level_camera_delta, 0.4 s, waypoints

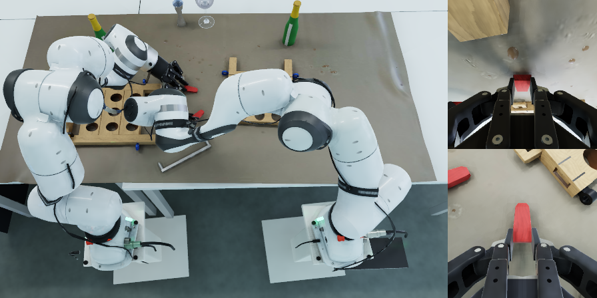R -133 1118 601, 42 82 37, 75 -9 -65, 26. L -176 1139 754, 64 75 -14, 21 0 98, 25. Camera 1160, -1 92 39, 100 2 0

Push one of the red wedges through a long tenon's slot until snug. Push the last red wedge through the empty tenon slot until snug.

R666466532451479516474 L525426490517522521475
